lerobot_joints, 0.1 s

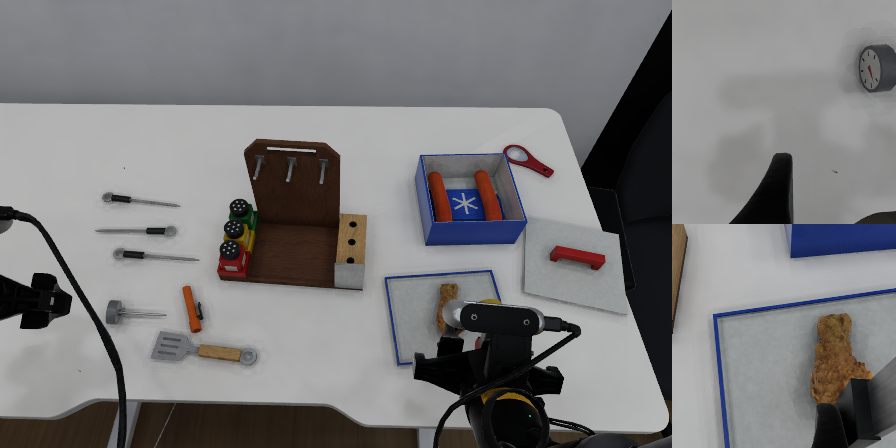R joints 79 101 -16 91 -52 -12, 199 -162 124, 77 -6 -63, -8 -100 -1, 43. L joints 17 68 -24 -10 30 26, 216 347 158, 34 -1 -94, -1 -100 1, 80. Camera 9 -10 634, 56 1 -83, 2 -100 0
{"right_j1.pos": 79.5, "right_j2.pos": 100.6, "right_j3.pos": -16.3, "right_j4.pos": 90.9, "right_j5.pos": -52.0, "right_j6.pos": -11.6, "right_grip.pos": 43, "left_j1.pos": 16.8, "left_j2.pos": 68.0, "left_j3.pos": -24.5, "left_j4.pos": -10.4, "left_j5.pos": 30.4, "left_j6.pos": 26.0, "left_grip.pos": 80}

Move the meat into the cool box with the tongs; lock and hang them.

{"right_j1.pos": 78.8, "right_j2.pos": 100.7, "right_j3.pos": -16.1, "right_j4.pos": 89.9, "right_j5.pos": -51.9, "right_j6.pos": -11.5, "right_grip.pos": 41, "left_j1.pos": 16.8, "left_j2.pos": 68.0, "left_j3.pos": -24.5, "left_j4.pos": -10.4, "left_j5.pos": 30.4, "left_j6.pos": 26.0, "left_grip.pos": 80}
